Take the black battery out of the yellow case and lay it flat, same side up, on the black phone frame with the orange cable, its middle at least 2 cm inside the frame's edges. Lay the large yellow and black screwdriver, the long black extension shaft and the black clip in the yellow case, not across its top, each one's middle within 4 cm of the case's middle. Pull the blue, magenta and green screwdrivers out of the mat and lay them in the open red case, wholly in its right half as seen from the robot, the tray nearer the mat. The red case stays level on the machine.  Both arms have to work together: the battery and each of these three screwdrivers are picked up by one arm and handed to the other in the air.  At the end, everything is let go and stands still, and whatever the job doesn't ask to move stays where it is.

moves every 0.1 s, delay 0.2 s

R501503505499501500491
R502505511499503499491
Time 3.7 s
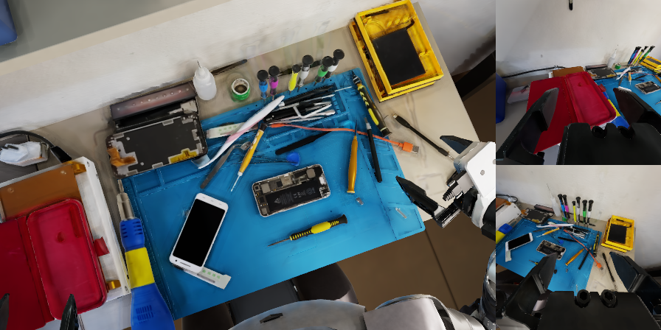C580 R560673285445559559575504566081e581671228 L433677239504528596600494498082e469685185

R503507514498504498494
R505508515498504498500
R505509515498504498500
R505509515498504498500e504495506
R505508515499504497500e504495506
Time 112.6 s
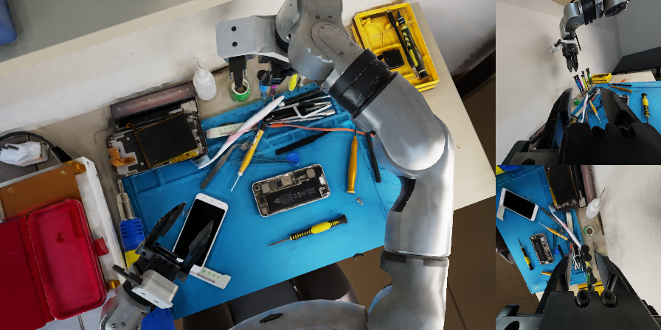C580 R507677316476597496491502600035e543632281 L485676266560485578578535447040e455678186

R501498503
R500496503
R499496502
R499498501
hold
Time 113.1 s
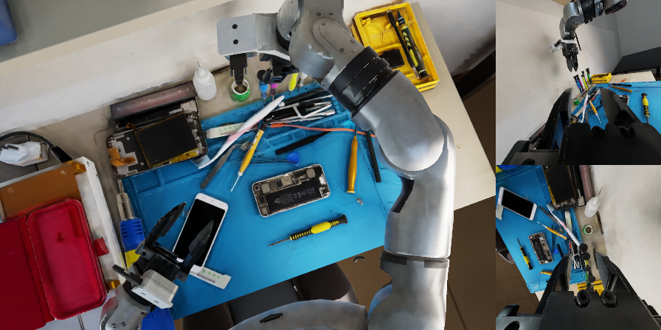C580 R507677317476597497491501600035e543631281 L485676266560485578578535447040e455678186

hold
hold
R498504500
R496508501
R495512500
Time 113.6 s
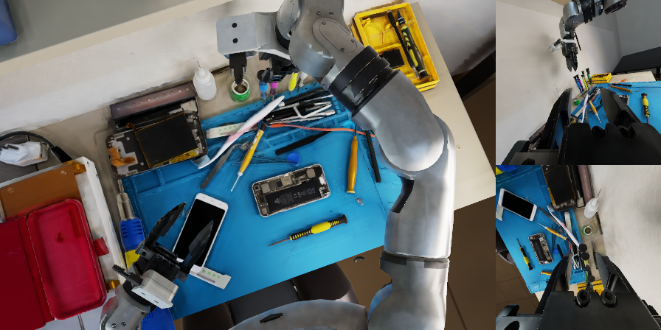C580 R507676317475597497492501600035e543631281 L485676266560485578578535447040e455678186

R496515500
R497516500
R497516500
R499514500
R499511500
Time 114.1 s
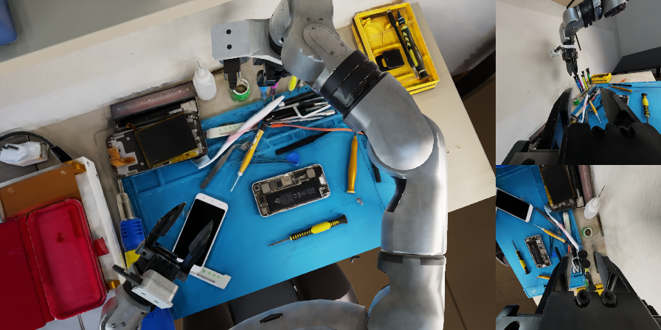C580 R505682317476597497492501600035e541633281 L485676266560485578578535447040e455678186

R500509500
R499508499
R500506499
R499503499
R499502499499499501472
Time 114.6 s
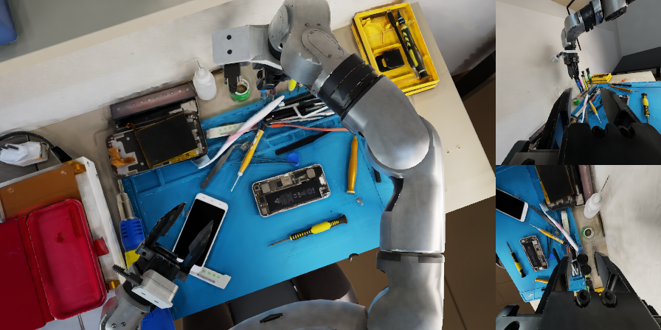C580 R505686317476597498492501600035e541636281 L485676266560485578578535447040e455678186

R500501499499500501472
R500501499499500501483
R500501499499500501492
R500501499499500500492
R500501499499500500492
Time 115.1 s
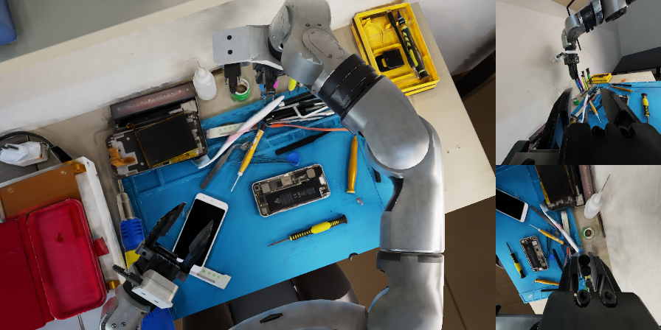C580 R505686317475597497492501600015e541636281 L485676266560485578578535447040e455678186

R499497499 L501500501
R498492499 L501500502
R497487498 L502500503
R497482498 L502499503
R497480498 L503499503
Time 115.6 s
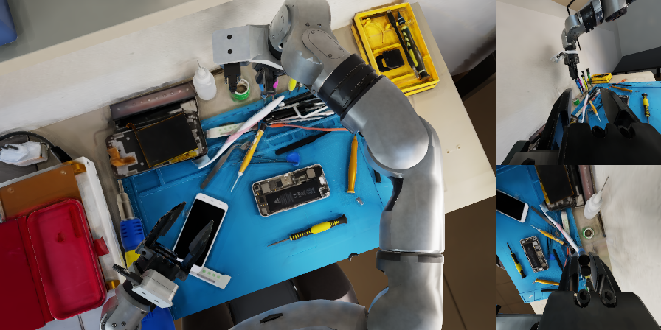C580 R505685317475597497492501600015e541635281 L485676266560485578578535447040e455678186

R499483498 L503499503
R501484495 L503499503
R502486492 L503499502
R503488489 L503499503
R502490487 L503498503
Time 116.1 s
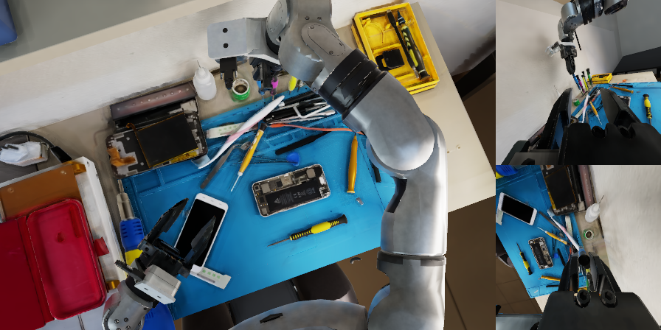C580 R504678316474597496492502600015e541632281 L486676268560485579578534447040e455679187

R502490486 L503498503
R501490486 L503499503
R500490485500498502490 L503499503
R499491485500497504490 L503499503
R498491484500497505490 L503499503
